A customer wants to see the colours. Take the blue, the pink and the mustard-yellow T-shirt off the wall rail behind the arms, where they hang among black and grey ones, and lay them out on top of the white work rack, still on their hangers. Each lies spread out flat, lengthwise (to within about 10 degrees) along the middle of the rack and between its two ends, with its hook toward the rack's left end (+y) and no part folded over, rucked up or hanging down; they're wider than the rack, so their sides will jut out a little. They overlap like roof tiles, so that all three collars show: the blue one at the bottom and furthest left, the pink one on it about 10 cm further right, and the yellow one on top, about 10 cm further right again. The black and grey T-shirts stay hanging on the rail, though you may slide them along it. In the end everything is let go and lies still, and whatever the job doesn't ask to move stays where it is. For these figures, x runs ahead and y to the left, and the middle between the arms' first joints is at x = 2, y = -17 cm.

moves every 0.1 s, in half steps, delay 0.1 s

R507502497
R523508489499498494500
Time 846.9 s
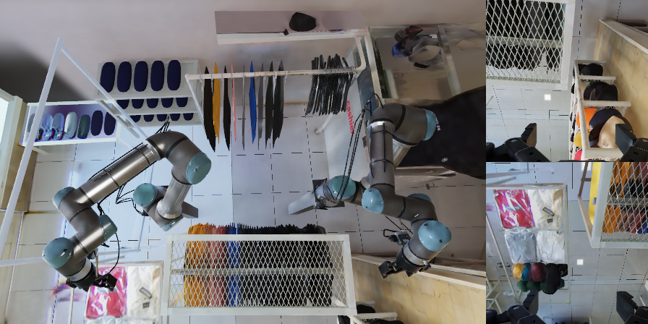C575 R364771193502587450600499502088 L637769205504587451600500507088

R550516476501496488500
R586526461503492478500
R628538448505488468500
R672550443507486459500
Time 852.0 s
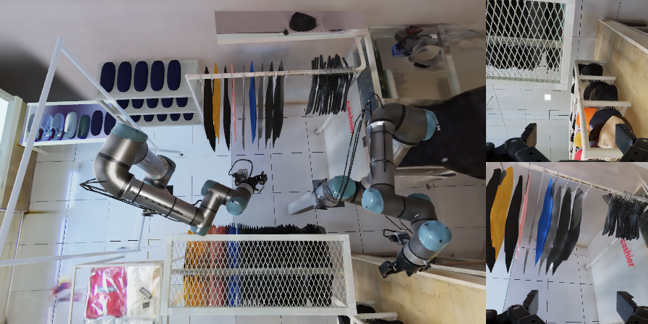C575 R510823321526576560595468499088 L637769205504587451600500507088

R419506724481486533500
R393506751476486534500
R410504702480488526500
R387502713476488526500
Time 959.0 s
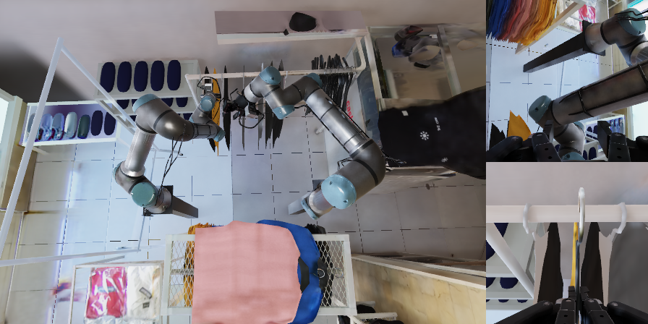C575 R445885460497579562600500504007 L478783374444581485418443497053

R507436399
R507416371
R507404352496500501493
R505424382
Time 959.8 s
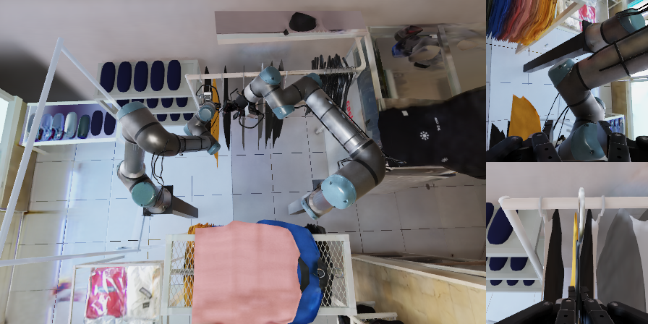C575 R446868434497581559600500504007 L478783374444581485418443497053

R502420384
R503418380504500499493
R502414378506500501493
R503404364508500502493
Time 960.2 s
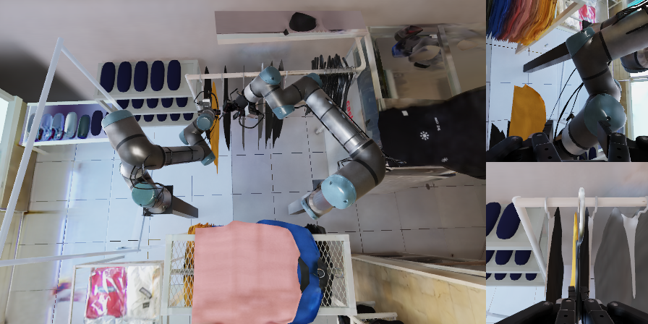C575 R447857419498580560600500504007 L478783374444581485418443497053

R503396353510500500493
R502420386508502500493
R505418382507502504493
R506414378507502506493
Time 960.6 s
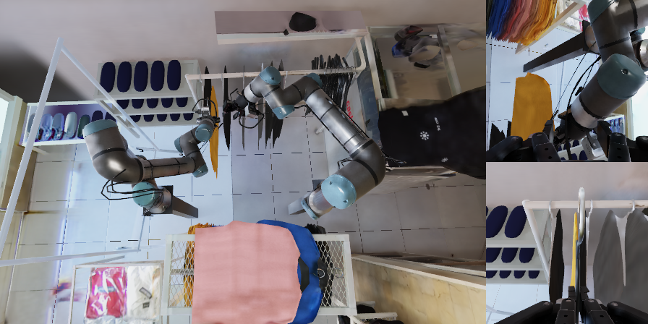C575 R448846403497578562600500504007 L478783374444581485418443497053

R510406365507502514493
R515398354508502518493
R520394349508502528493
R519416383507502524493
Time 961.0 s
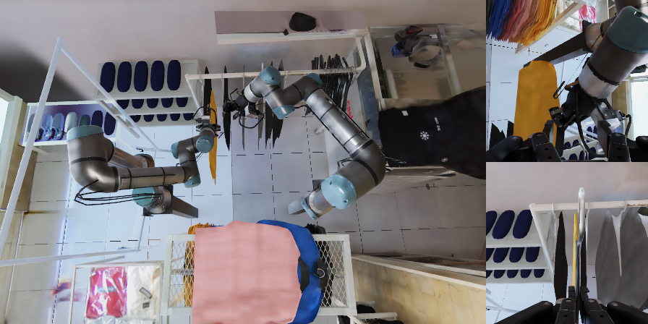C575 R449837389495577564600504504007 L478783374444581485418443497053

R521414384508502530493
R527416385508502539493
R535412377506502548493
R539410373506502557493
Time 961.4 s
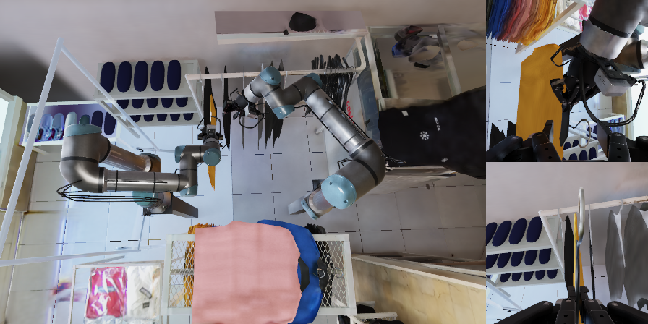C575 R452826372484573566598518503007 L478783374444581485418443497053

R544412372505502562493
R543414374505502564493
R545414377505502564493
R534434407504502550493
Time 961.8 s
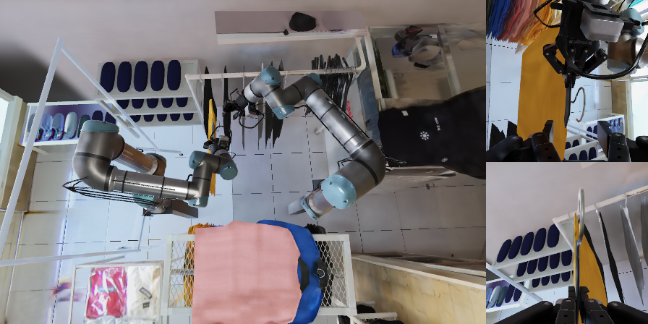C575 R457817359470567567592538503007 L478783374444581485418443497053

R524454438503502533493
R512474464502500519493
R506486481502500511493
R502494490
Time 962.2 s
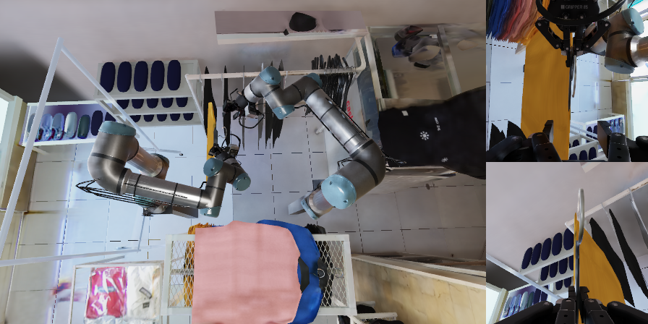C575 R461809348458559569583556503007 L478783374444581485418443497053

R501496496
hold
hold
hold
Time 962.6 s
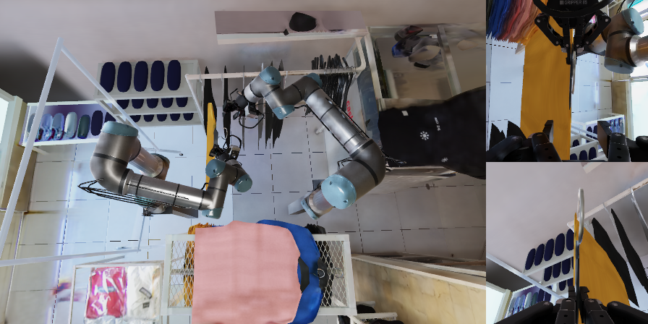C575 R461808347456558569582558504007 L478783374444581485418443497053

hold
hold
hold
hold
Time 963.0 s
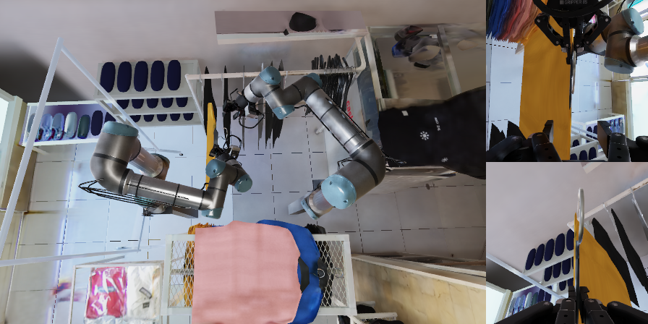C575 R461808347456558569581558504007 L478783374444581485418443497053

hold
hold
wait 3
L492510498500500500480
L486518497500500500480
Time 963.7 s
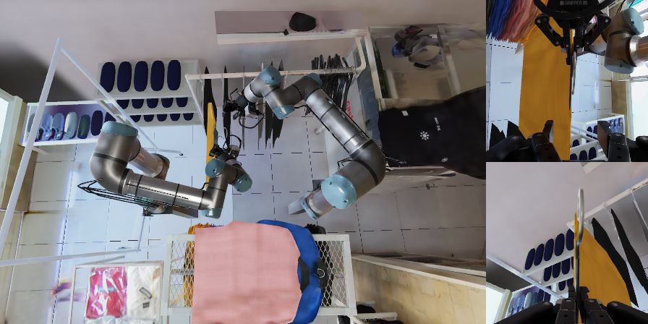C575 R461808347456558569582558503007 L478783374444581485418443497053

L478528495500500500480
L475536493
L473540492500500500488
L473542492
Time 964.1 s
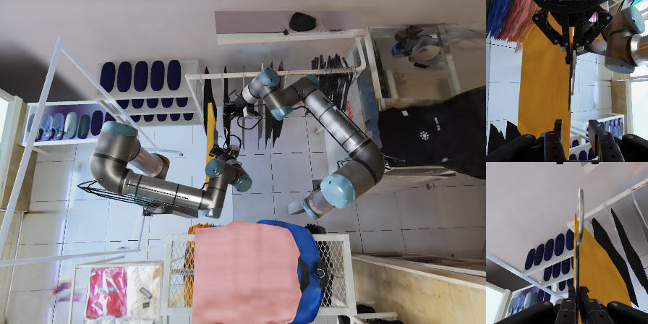C575 R461808347456558569582558503007 L476785374444581485418443497033

L473544492
L477536493
L477536493
L477536493
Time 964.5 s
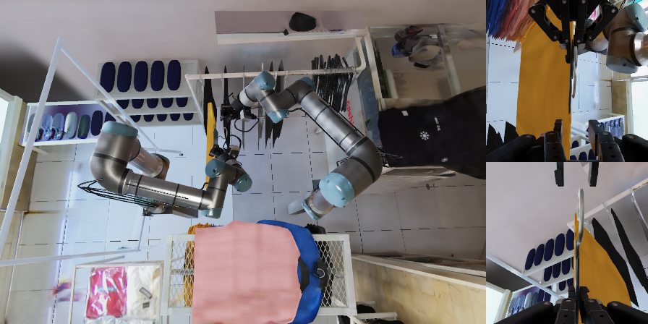C575 R461808347456558569582558504007 L473790373443581486418443497033

L475538493
L473540492
L473542492
L471542492
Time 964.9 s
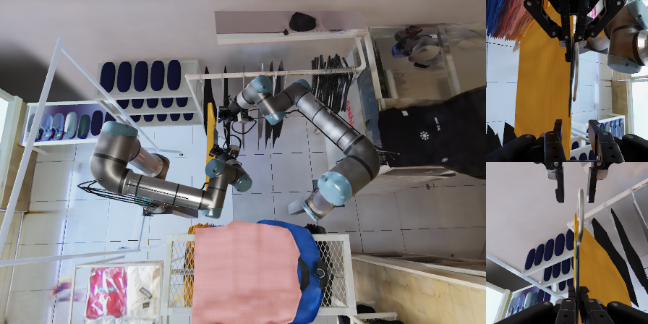C575 R461808347456558569582558504007 L470795372443581486418442497033

L473542490
L477536493
L479534493
L479532493
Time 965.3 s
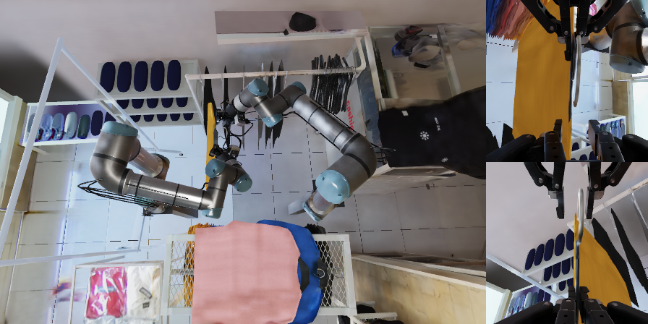C575 R461808347456558569582558504007 L467799371443581486418442497033

L481532494
L481530494
L483528494
L485526495
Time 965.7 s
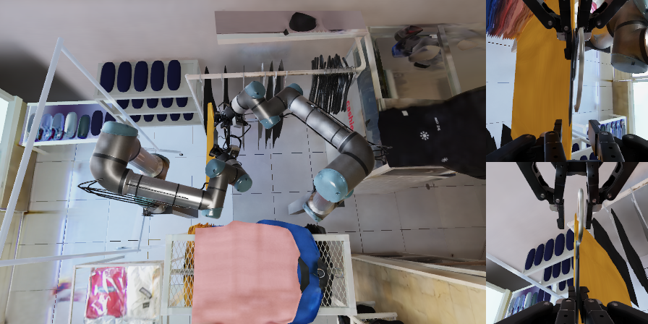C575 R461808347456558569582558504007 L464803371443581486418442497033

L485524495
L487522495
L489520496
L491518496
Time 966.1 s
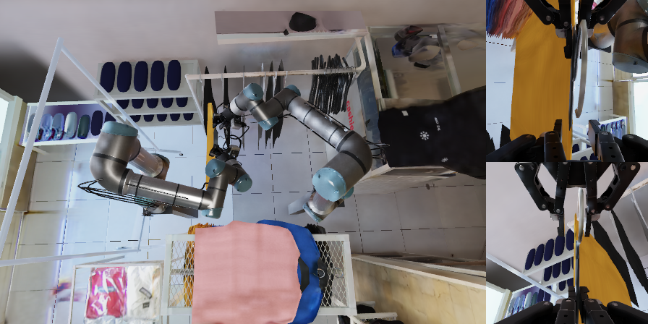C575 R461808347456558569582558504007 L463805370443581486418442497033

L491516496
L493516496
L493514496
L493514496
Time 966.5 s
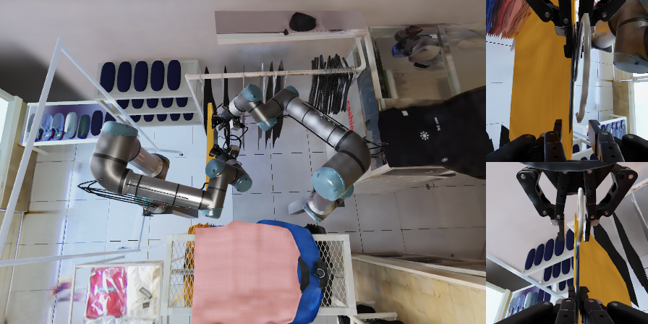C575 R461808347456558569582558504007 L461807370443581486418442497033

L495512497
L494512499
L494510499
L494510499
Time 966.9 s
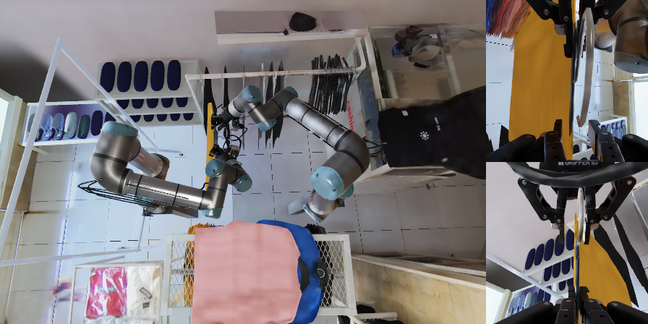C575 R461808347456558569582558504007 L461808369443581485418442497033

L495510497
L495510497
L497508497
L497510497
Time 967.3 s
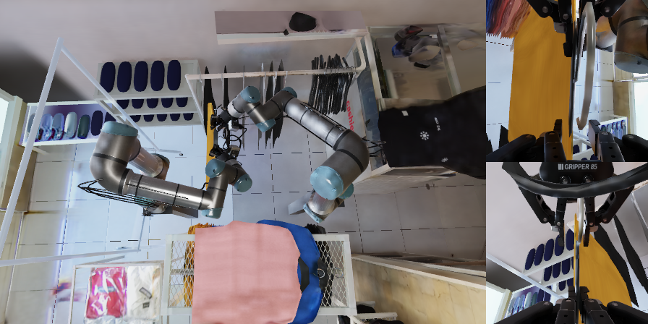C575 R461808347456558569582558504007 L460809369443581486418442497033

L496510499
L496510499
L496510499
L496508499
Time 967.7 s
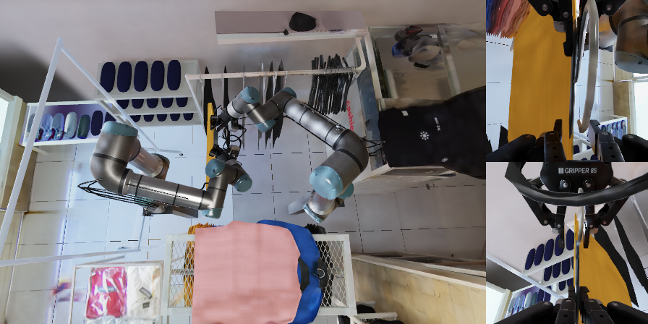C575 R461808347456558569582558504007 L459809369443581486418442497033

L498506498500500498467
L498504498500500498467
L498504498500500500467
hold
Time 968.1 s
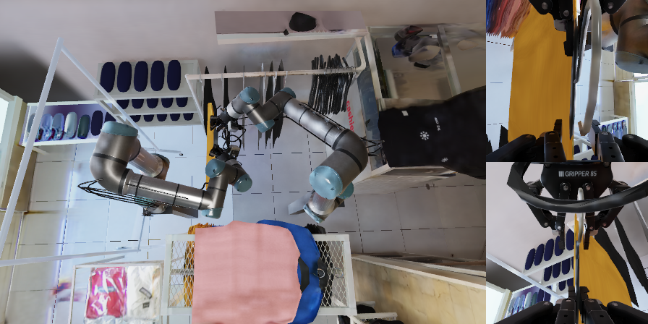C575 R461808347456558569582558504007 L459810369444581486418443497033

L500502500500500500475
L500500500500500500489
L500500500500500500493
L500500500500500500493
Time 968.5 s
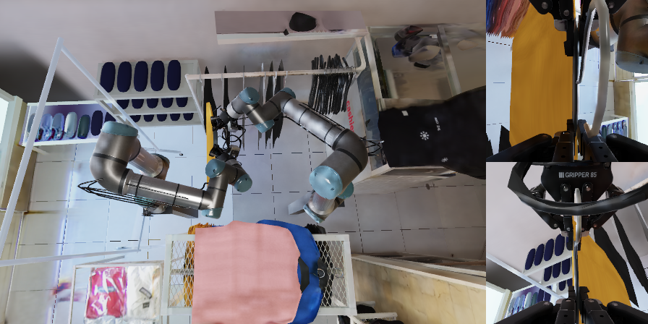C575 R461808347456558569582558504007 L459810369444581486418443497007

L500500500500500500493
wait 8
R500500500500500500520
R500500500500500500520
R500500500500500500520
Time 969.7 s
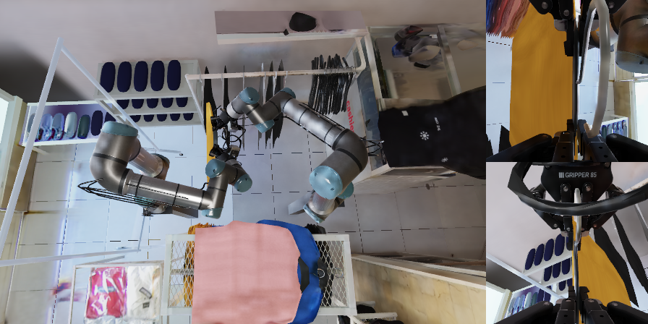C575 R461808347456558569582558504007 L459810369444581486418443497007

R500500500500500500520
R500500500500500500508
hold
hold
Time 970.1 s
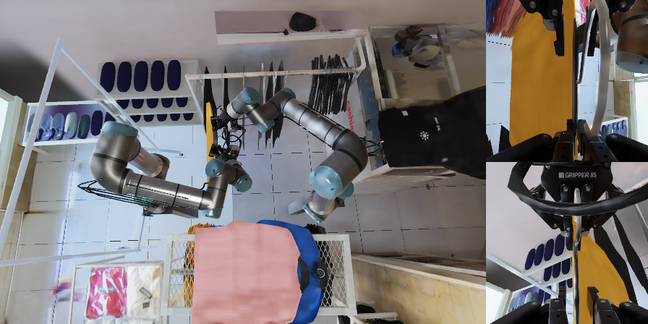C575 R461808347456558569582558504027 L459810369444581486418443497007

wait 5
R506494491500500500526
R510486482500500500526
R516480475500500500526
R519476469500500500526
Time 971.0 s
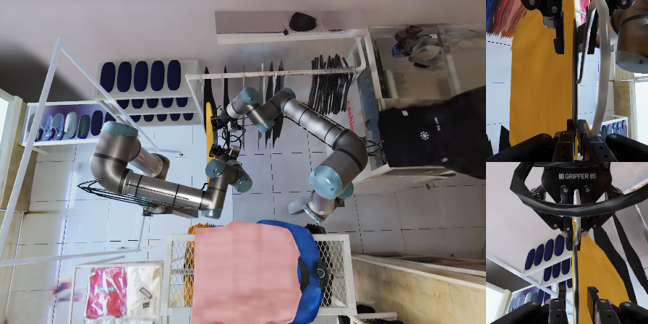C575 R461808347456558569582558503027 L459810369444581486418443497007

R519474467500500500510
R522472466
R522472466
R519474467
